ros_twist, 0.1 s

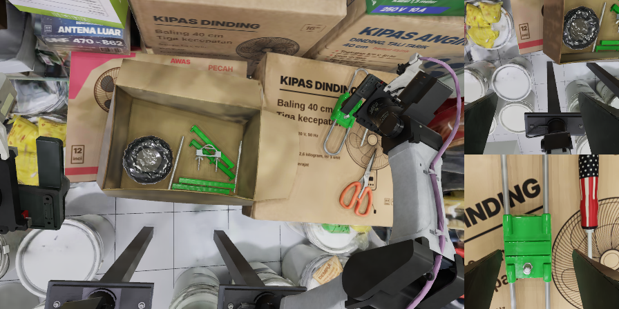R 504 -383 65, 56 -21 -80, -39 -92 -3, 77. L 274 232 313, 47 1 -88, -2 -100 -3, 87. Camera 292 37 701, 10 -16 -98, 9 -98 17

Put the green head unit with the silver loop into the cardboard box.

right_twist: {linear: {x: 0.009, y: 0.002, z: -0.001}, angular: {x: 0.00, y: 0.00, z: 0.00}}
right_gripper: {position: 0.078}
left_twist: {linear: {x: 0.000, y: 0.000, z: 0.000}, angular: {x: 0.00, y: 0.00, z: 0.00}}
left_gripper: {position: 0.087}
